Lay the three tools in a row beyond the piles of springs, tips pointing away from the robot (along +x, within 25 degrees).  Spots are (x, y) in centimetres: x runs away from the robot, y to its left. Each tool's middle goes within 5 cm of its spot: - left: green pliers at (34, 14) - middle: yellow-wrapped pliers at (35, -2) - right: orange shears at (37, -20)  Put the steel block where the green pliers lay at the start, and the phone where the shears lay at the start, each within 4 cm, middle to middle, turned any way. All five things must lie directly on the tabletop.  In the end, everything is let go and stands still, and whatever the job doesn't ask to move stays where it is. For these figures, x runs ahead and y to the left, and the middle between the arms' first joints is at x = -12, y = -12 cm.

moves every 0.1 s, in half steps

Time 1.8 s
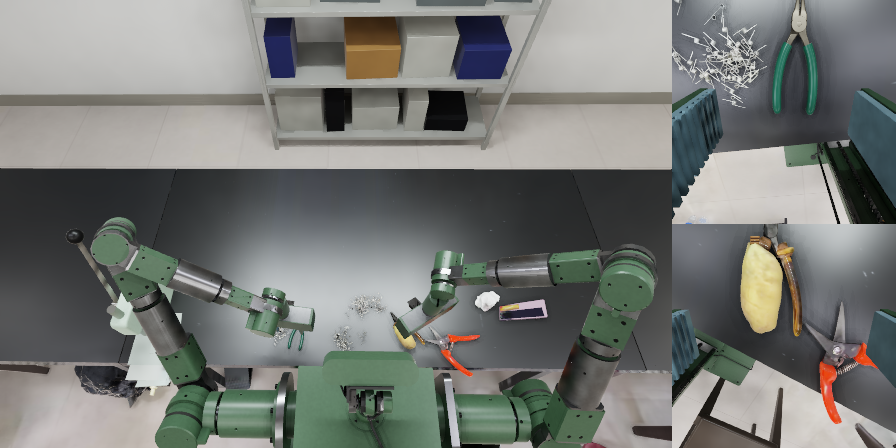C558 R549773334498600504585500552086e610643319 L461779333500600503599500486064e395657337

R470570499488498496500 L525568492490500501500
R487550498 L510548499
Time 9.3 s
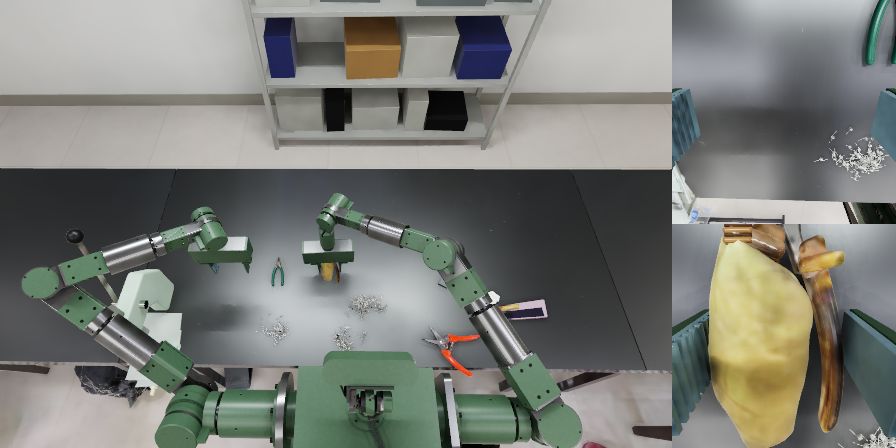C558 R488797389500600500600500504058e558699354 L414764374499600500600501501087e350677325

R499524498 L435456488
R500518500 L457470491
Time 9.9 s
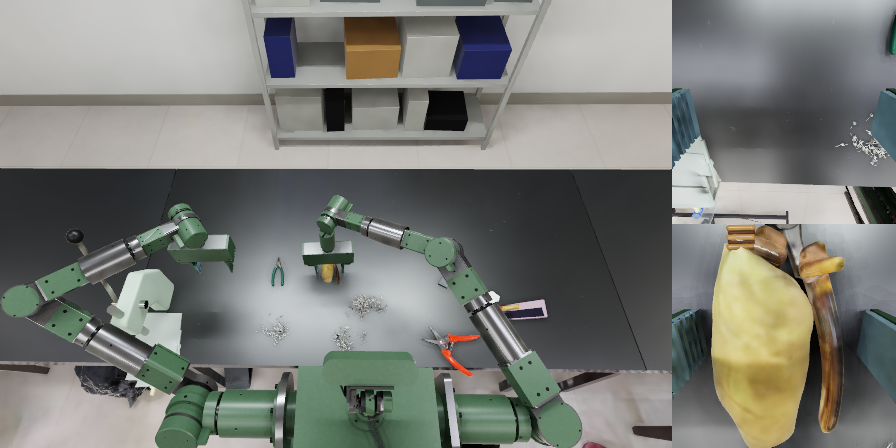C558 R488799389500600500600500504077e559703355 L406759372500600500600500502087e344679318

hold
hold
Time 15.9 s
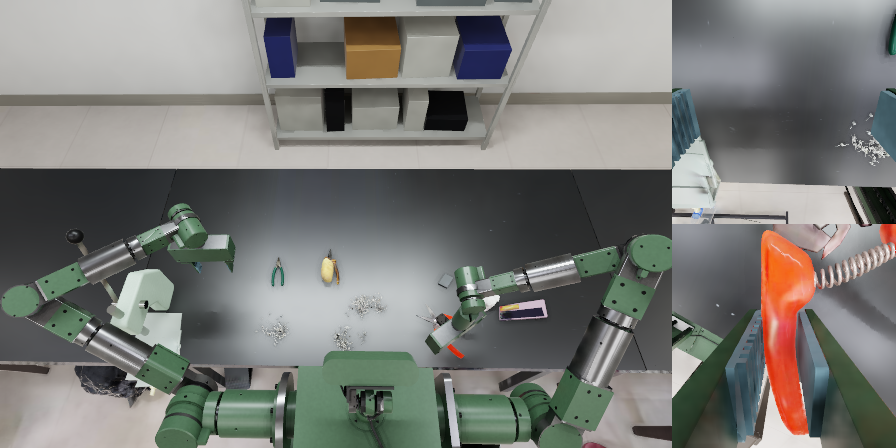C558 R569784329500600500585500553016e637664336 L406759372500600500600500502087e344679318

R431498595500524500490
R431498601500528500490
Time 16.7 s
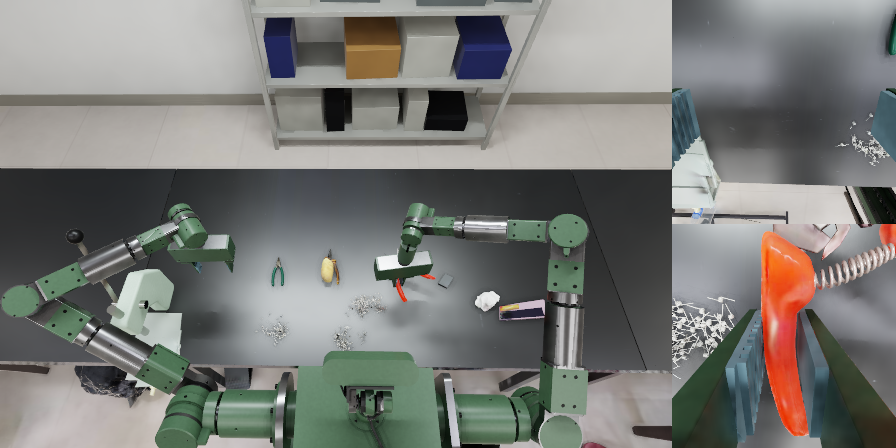C558 R539783373500600501599500510016e610673352 L406759372500600500600500502087e344679318

R429500598499526498490
R435522589499524498490
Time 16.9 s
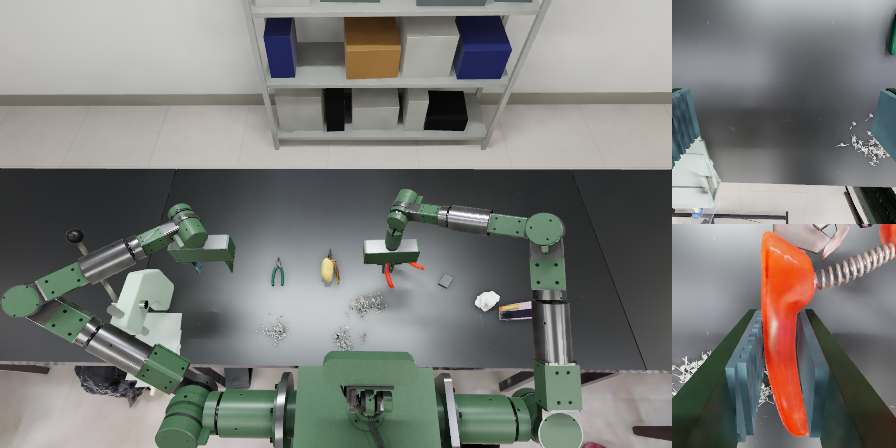C558 R533782382500600501600500503016e604677354 L406759372500600500600500502087e344679318

R441546577500520500490
R466558543500512500490
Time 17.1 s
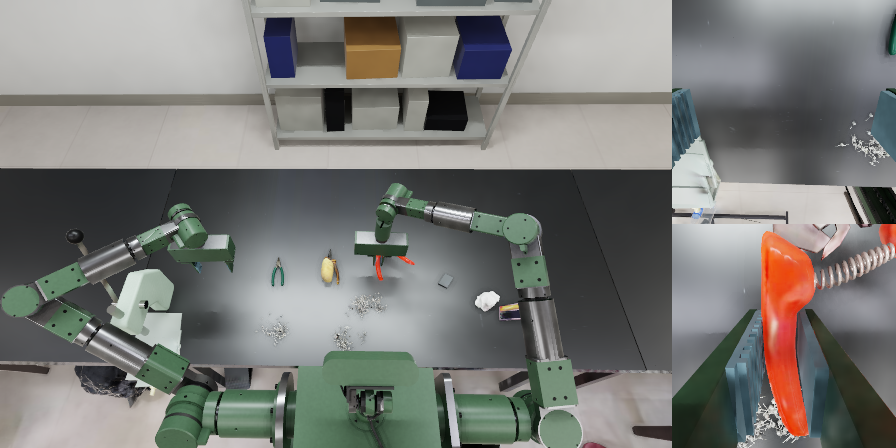C558 R526788391500600501600500494016e596684358 L406759372500600500600500502087e344679318

R487560519500506500490
R496548506
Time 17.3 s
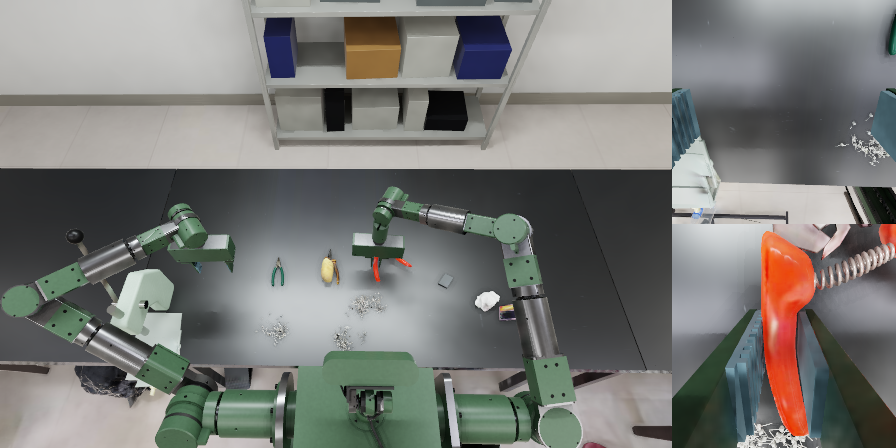C558 R525795392500600500600500492016e594688360 L406759372500600500600500502087e344679318

R499534503
R498524501
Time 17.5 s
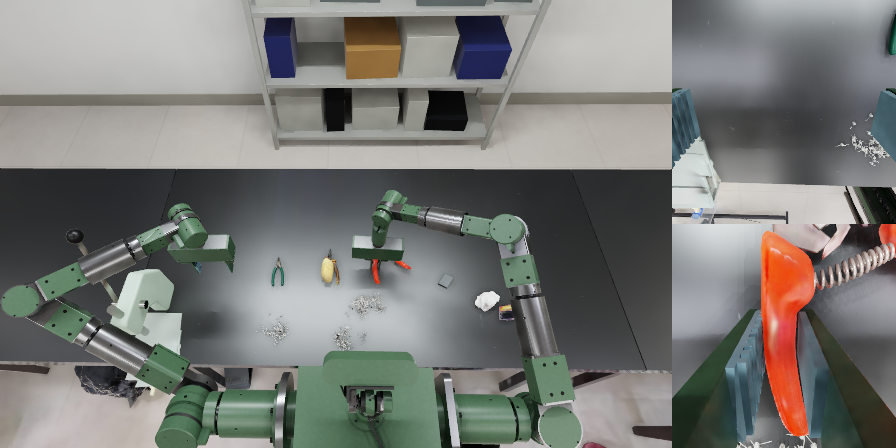C558 R525798392500600500600500492016e593690361 L406759372500600500600500502087e344679318

R500518500
R500508500500500500521
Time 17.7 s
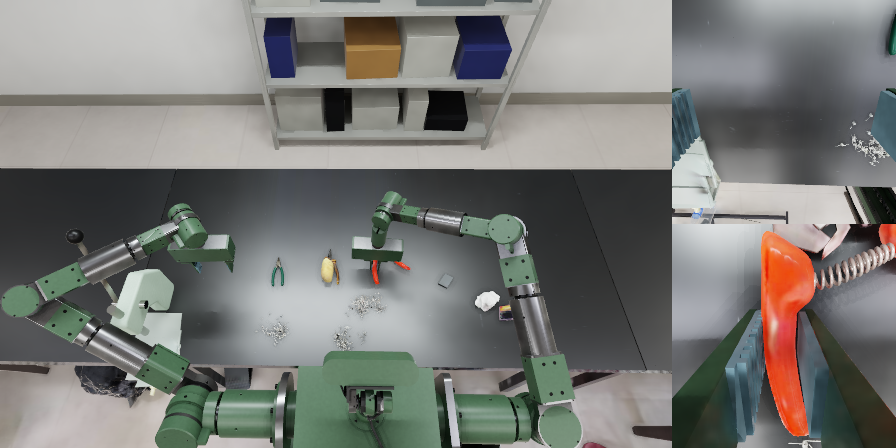C558 R525799392500600500600500492020e593691361 L406759372500600500600500502087e344679318

R501500502500500500521
R501500502500500500513
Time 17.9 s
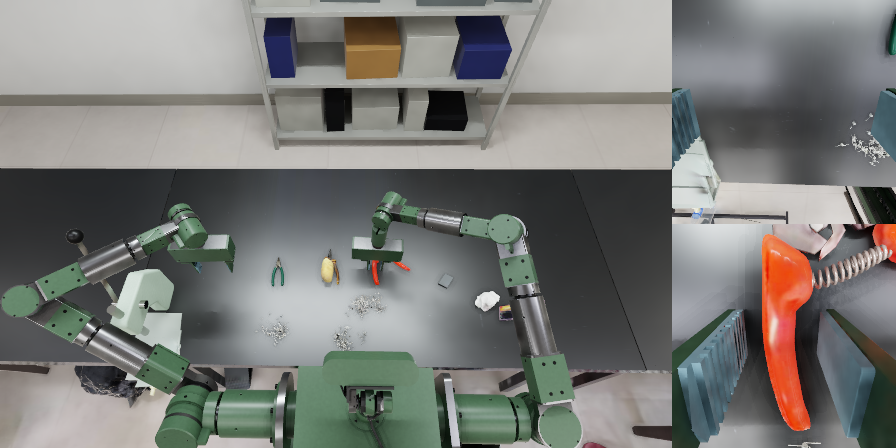C558 R525799392500600500600500492036e593691361 L406759372500600500600500502087e344679318

hold
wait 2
R498482501
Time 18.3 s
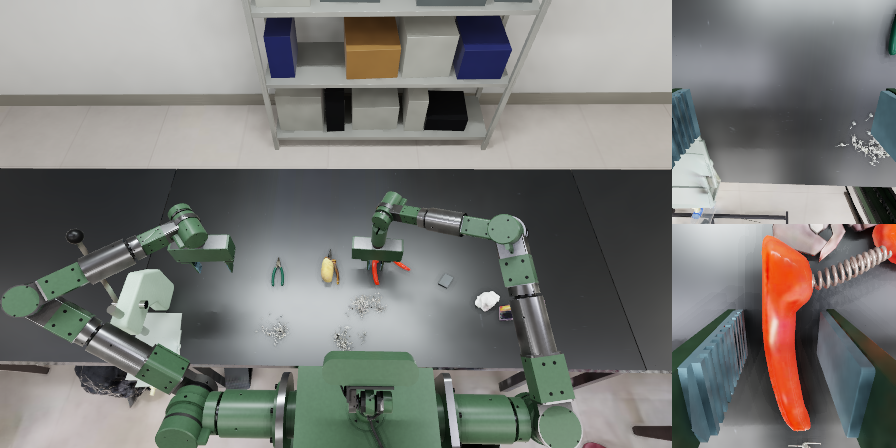C558 R525799392500600500600500492036e593690361 L406759372500600500600500502087e344679318

R498466501
R504440501500502500500
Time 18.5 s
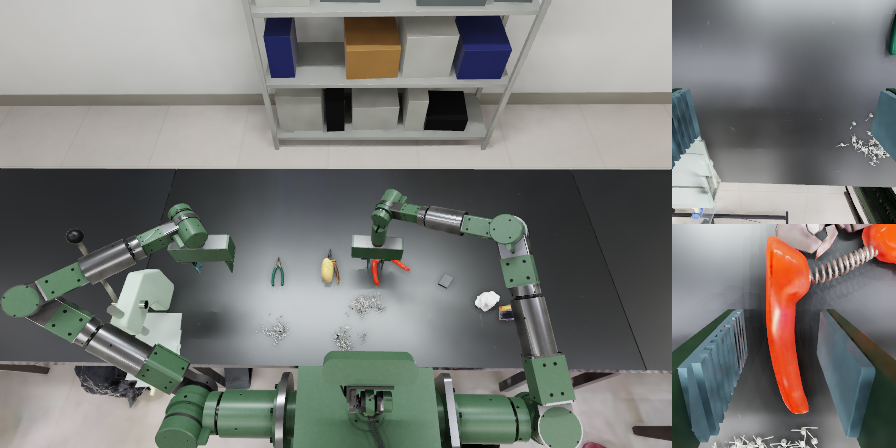C558 R525795392501600500600499492036e593688360 L406759372500600500600500502087e344679318

R508418497500506500500
R542418488500516500506
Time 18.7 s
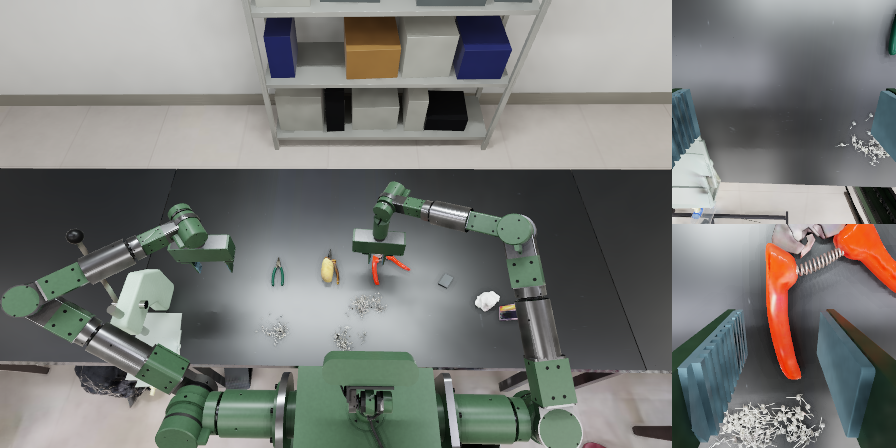C558 R526788392501600500599499490036e595684358 L406759372500600500600500502087e344679318

R578428476500524500506
R604458469502530499507
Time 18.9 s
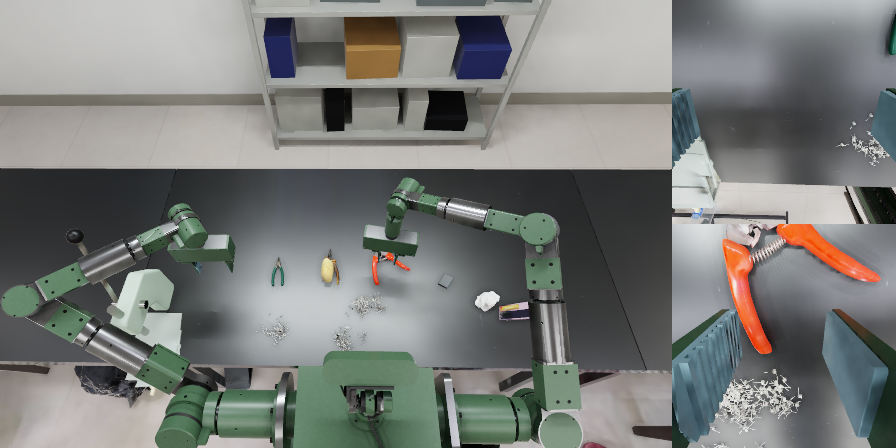C558 R536779388500600500598500478044e605676354 L406759372500600500600500502087e344679318

R613486466503534501506
R617496465501536502509
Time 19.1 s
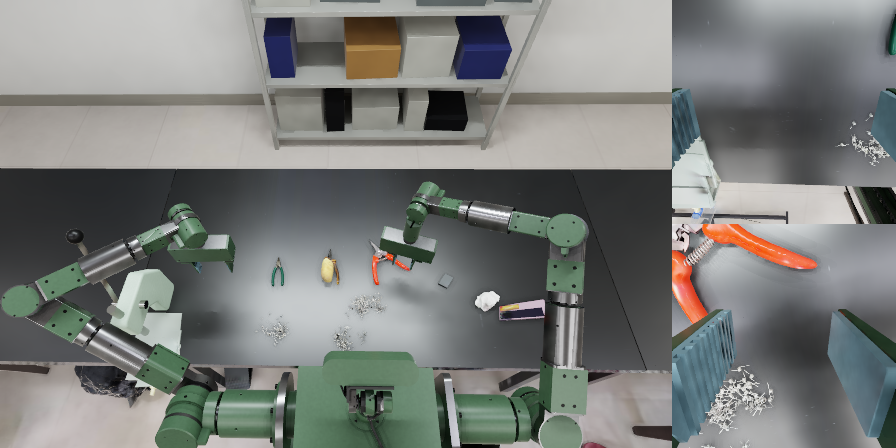C558 R548779384500600500594500465050e615672350 L406759372500600500600500502087e344679318

R614498462500538500508
R612498464500542500510
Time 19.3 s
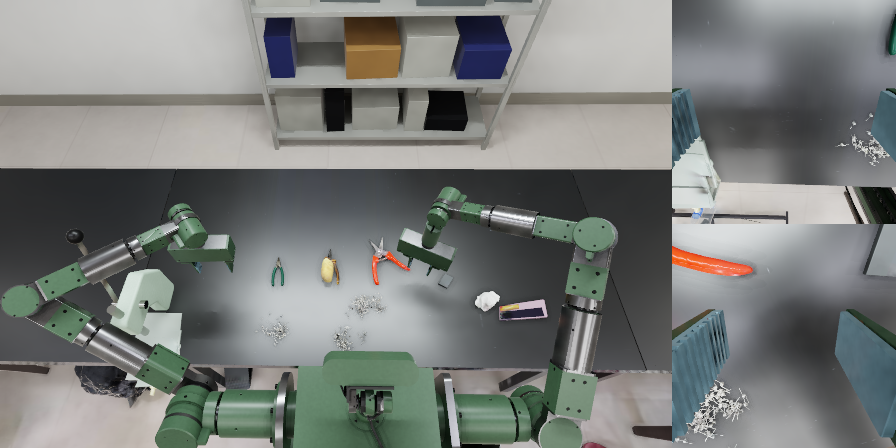C558 R558779381500600500589500455054e623669346 L406759372500600500600500502087e344679318

R613498466500544500508
R612498464500544500510
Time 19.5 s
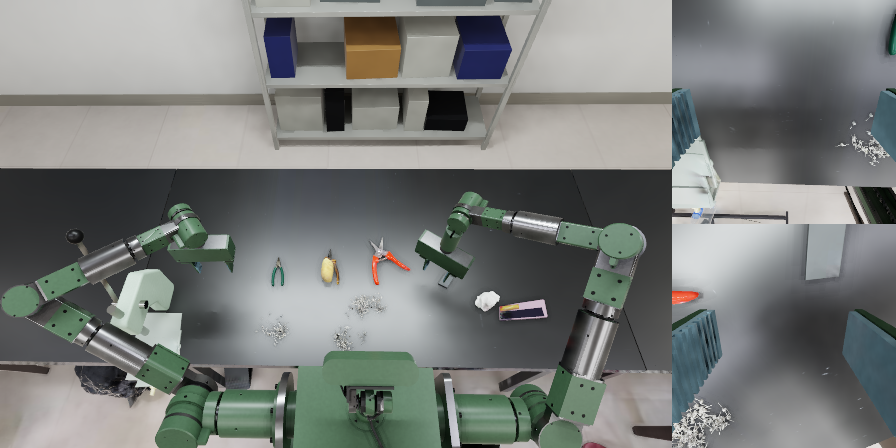C558 R573779376500600500578499437065e635665339 L406759372500600500600500502087e344679318

R611498465500542500508
R611498465500542500508
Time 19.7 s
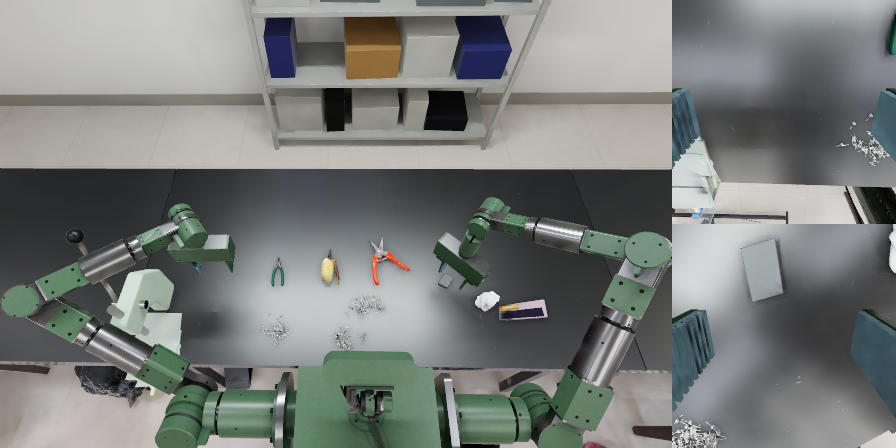C558 R585779371500600499567499425072e644664332 L406759372500600500600500502087e344679318

R612498464501544502506
R614498464503544501500
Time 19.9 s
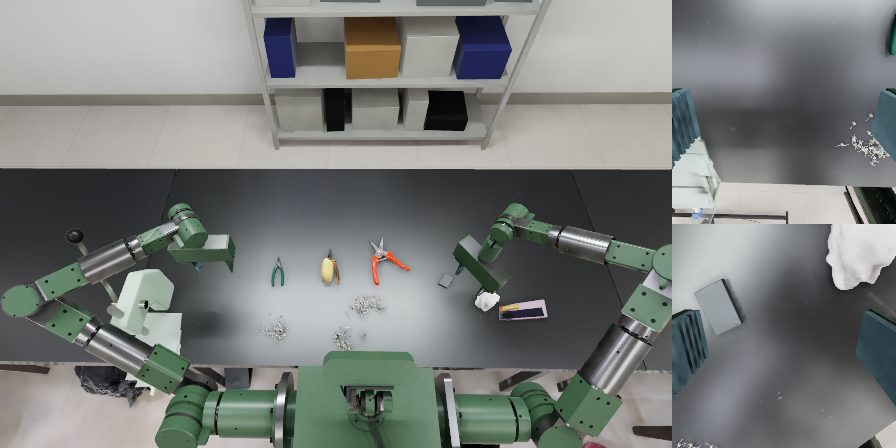C558 R597779367500600500553500415076e652662324 L406759372500600500600500502087e344679318

R612498464502542499500e569490418
R612498462500540500500e566496414
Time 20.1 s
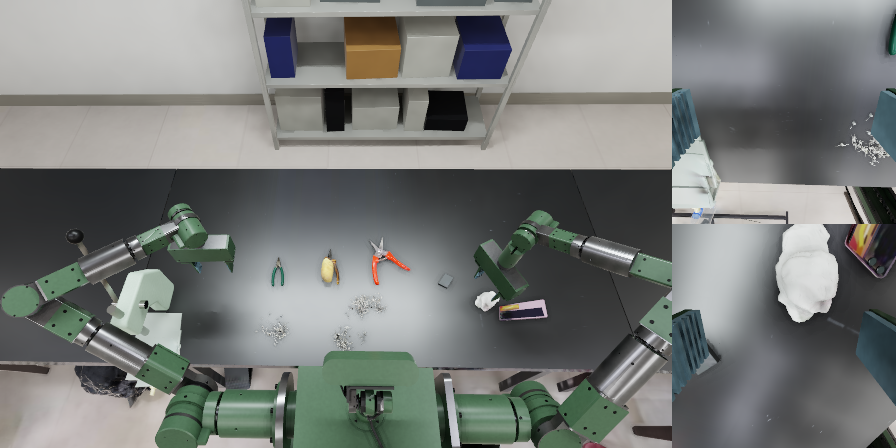C558 R606779365501600500543500410076e658662317 L406759372500600500600500502087e344679318

R614498462500540500500
R612506462500534500500
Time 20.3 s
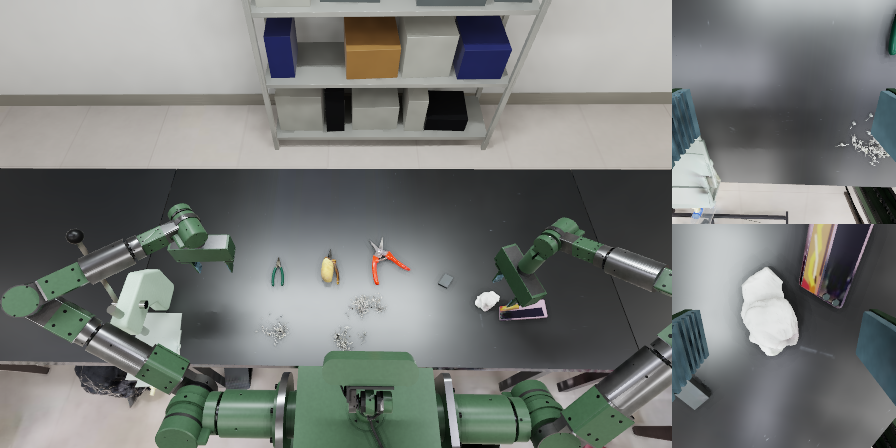C558 R621779359500600500526500403076e667663305 L406759372500600500600500502087e344679318

R612514464501530502500
R589538470501526502500
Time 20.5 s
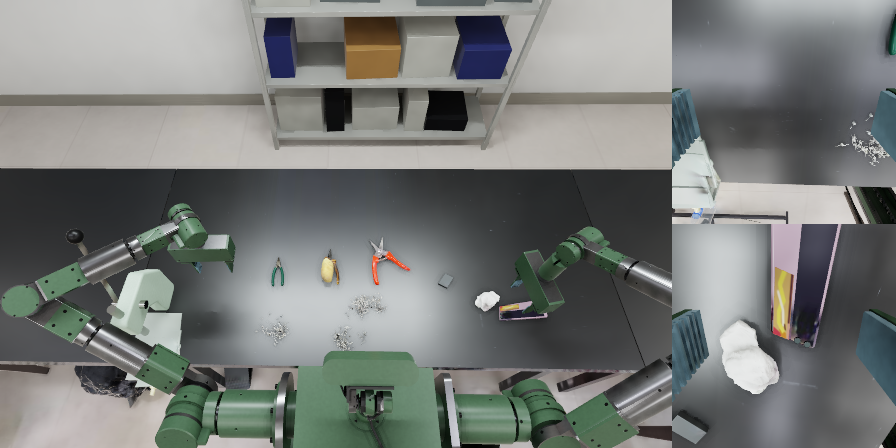C558 R630780356500600500518500402076e672665299 L406759372500600500600500502087e344679318

R561556480500520500500
R532552489500510500500
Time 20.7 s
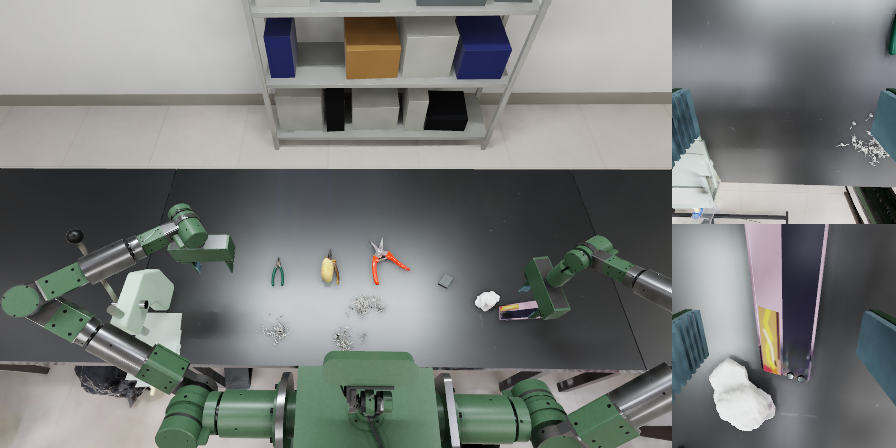C558 R638787354500600500510500400076e676669296 L406759372500600500600500502087e344679318

R511542494
R503524497
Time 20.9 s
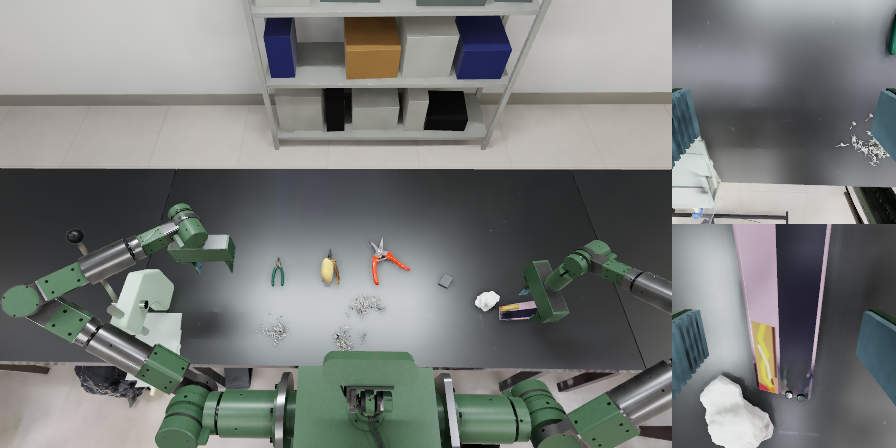C558 R639790354500600500509500400076e677670297 L406759372500600500600500502087e344679318

R500506500
hold
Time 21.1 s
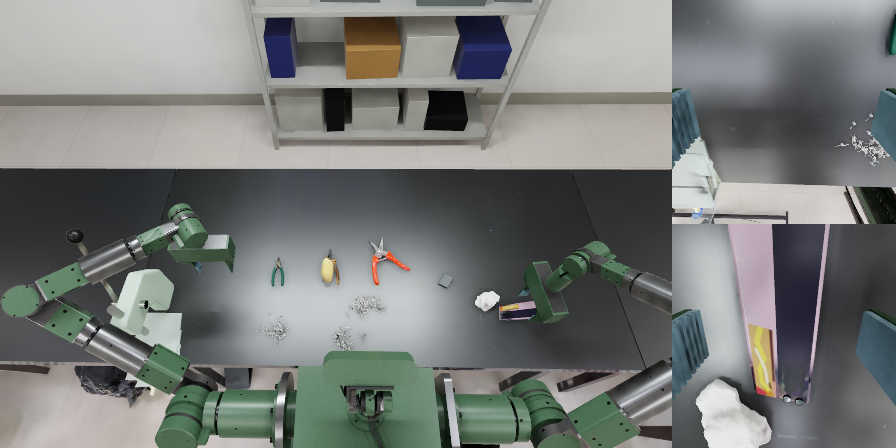C558 R639791353500600500509500400076e677670298 L406759372500600500600500502087e344679318

hold
R505516503
R510532505500498500500
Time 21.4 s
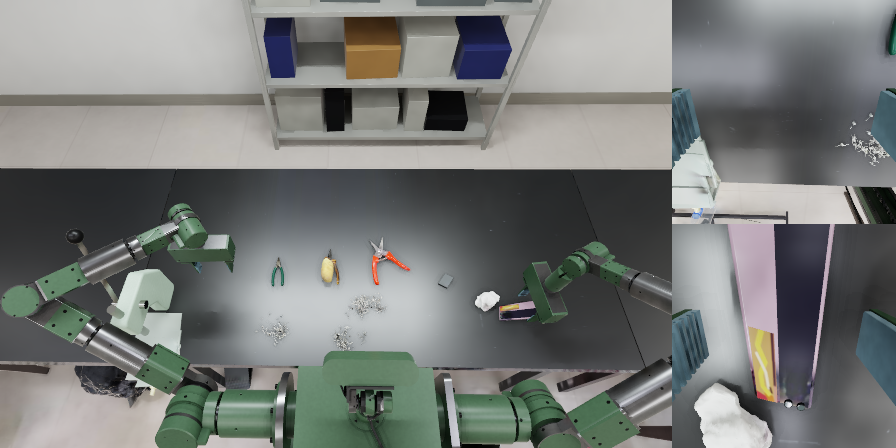C558 R639793354500600500510500400076e677671299 L406759372500600500600500502087e344679318

R509536501
R504534501
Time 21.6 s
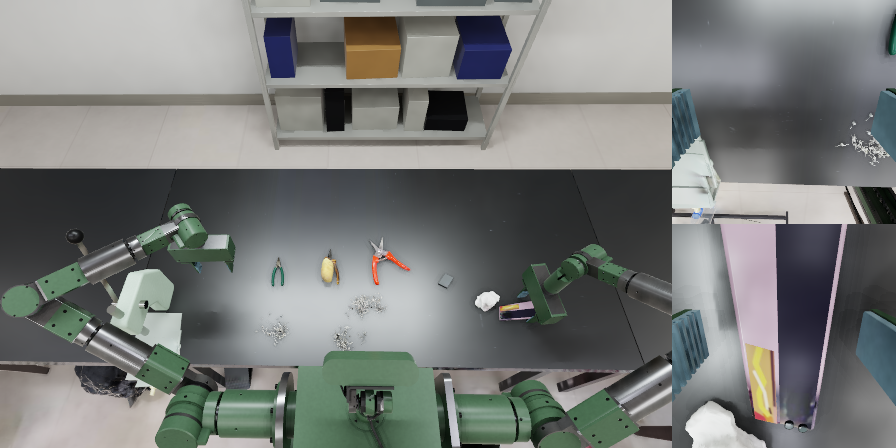C558 R640797354500600500510500401076e678673301 L406759372500600500600500502087e344679318

R500526500
R499520498
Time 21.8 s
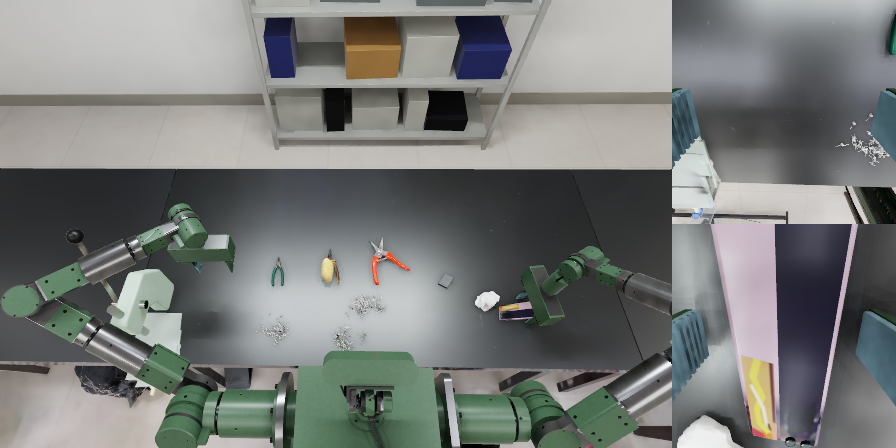C558 R640800354500600500510500401076e678673302 L406759372500600500600500502087e344679318

R500510500500498500460
R500502500500498500460
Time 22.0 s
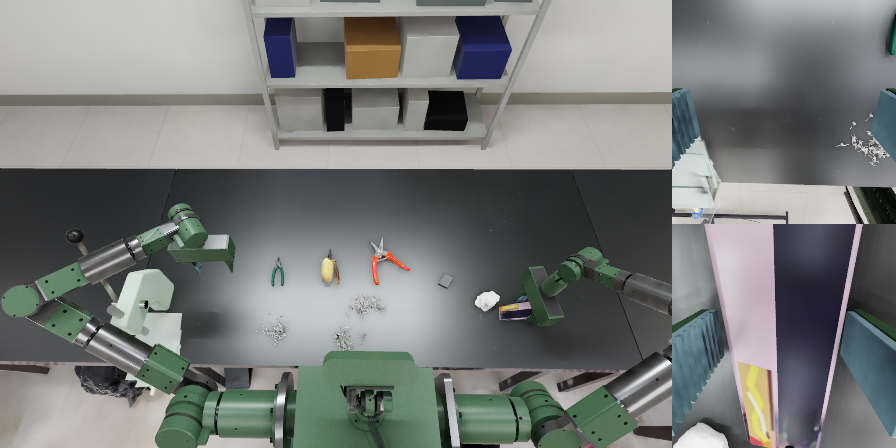C558 R640800354500600500510500401060e678674303 L406759372500600500600500502087e344679318

R500500500500500500460
R500500500500500500460
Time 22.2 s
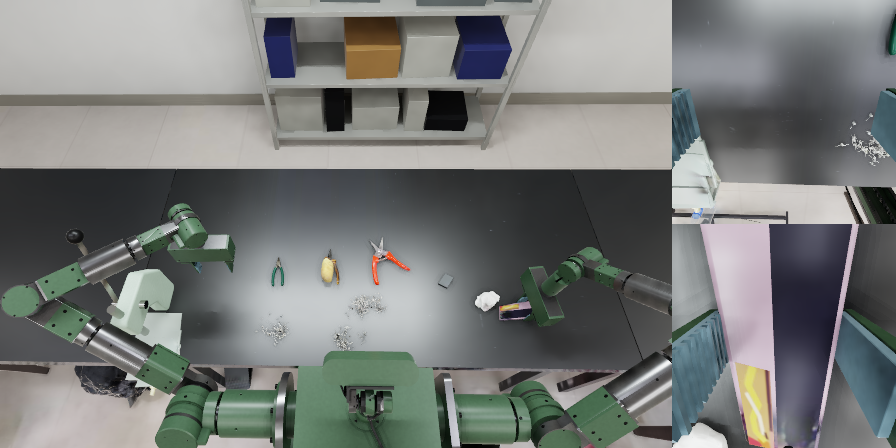C558 R640800354500600500511500401052e678674303 L406759372500600500600500502087e344679318

R500500500500500500460
R500500500500500500460
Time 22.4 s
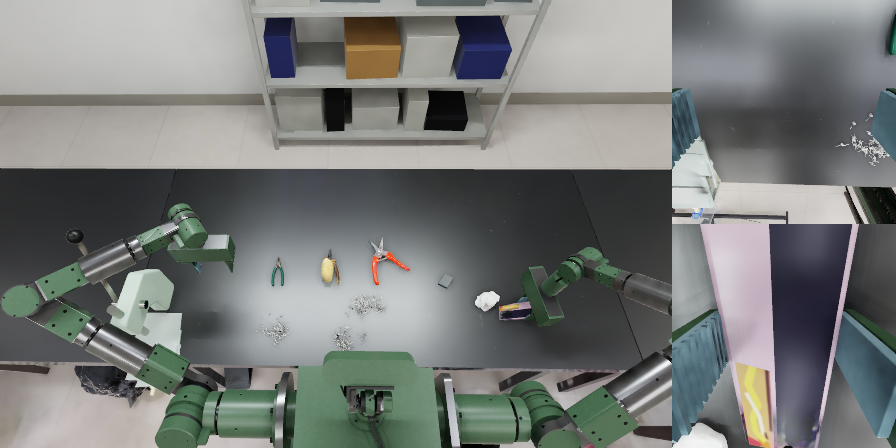C558 R640800354500600500511500401052e678674303 L406759372500600500600500502087e344679318

R500486500
R500470500
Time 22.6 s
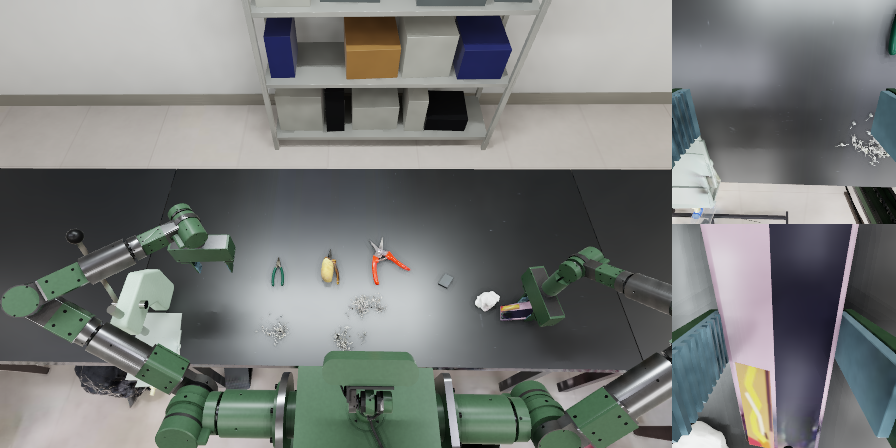C558 R641800354500600500511500401052e678674302 L406759372500600500600500502087e344679318

R500450500
R501436502
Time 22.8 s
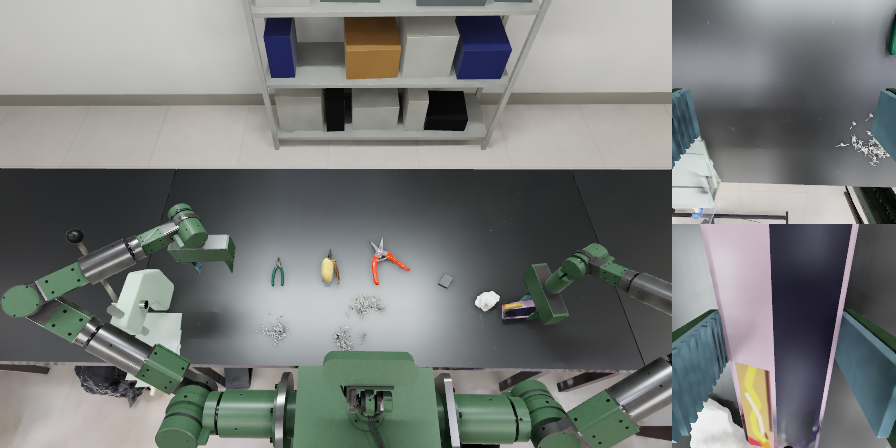C558 R640795353500600499511499401052e678672299 L406759372500600500600500502087e344679318

R501444502
R500460500
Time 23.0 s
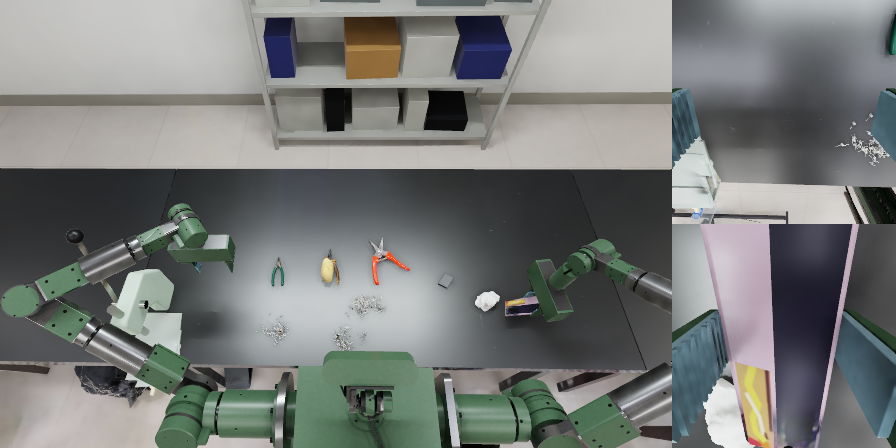C558 R641788354500600499511499401052e678670295 L406759372500600500600500502087e344679318

R500480500
R500494500
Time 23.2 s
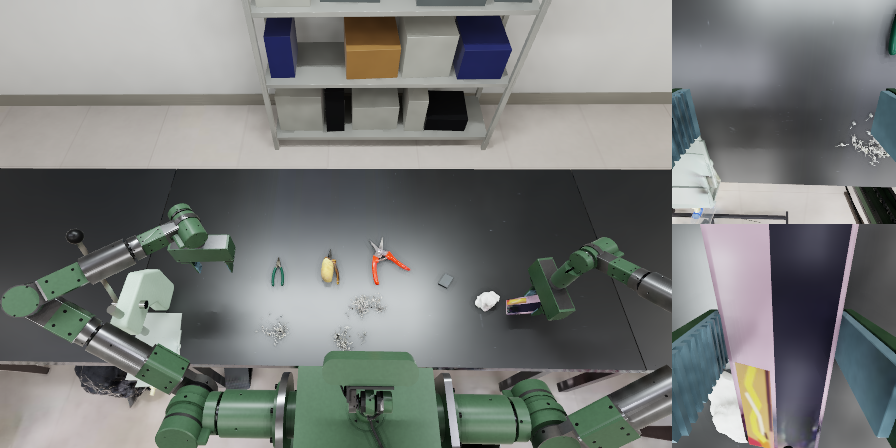C558 R641786354500600500511500401052e678669294 L406759372500600500600500502087e344679318

hold
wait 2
R483500493
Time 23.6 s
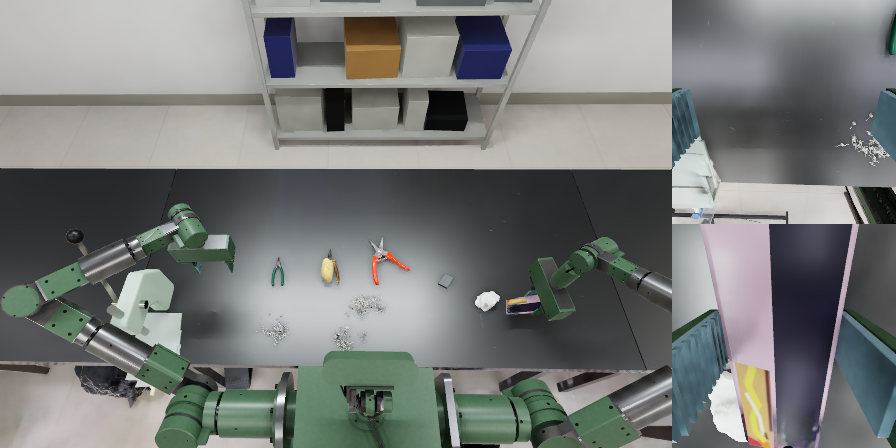C558 R640786353500600500510500401052e677669294 L406759372500600500600500502087e344679318

R468500486
R442498473
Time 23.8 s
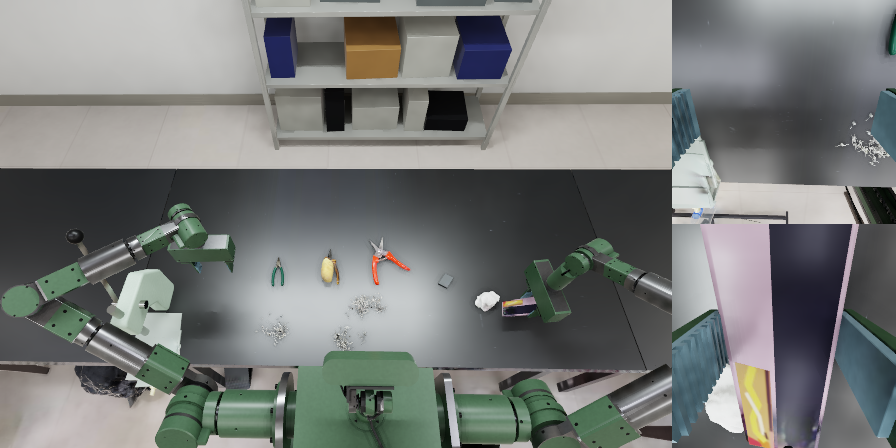C558 R635786351500600500510500401052e676668295 L406759372500600500600500502087e344679318

R421496465
R401494457
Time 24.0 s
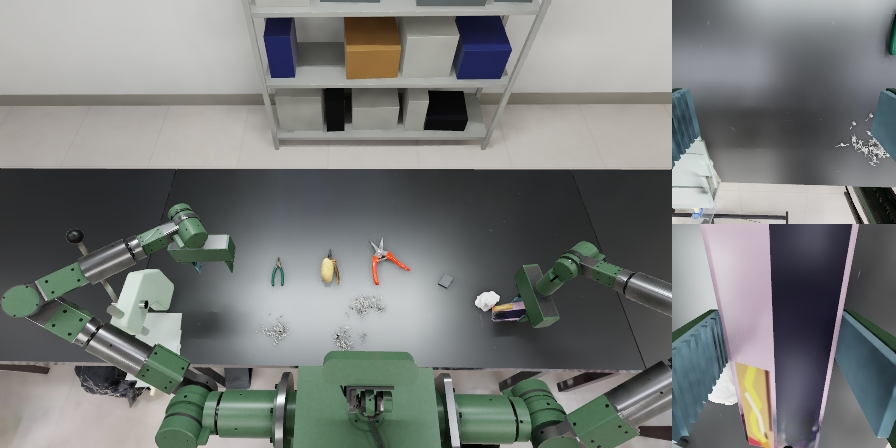C558 R629786348500600500510500400052e673665297 L406759372500600500600500502087e344679318

R390496448
R385496448
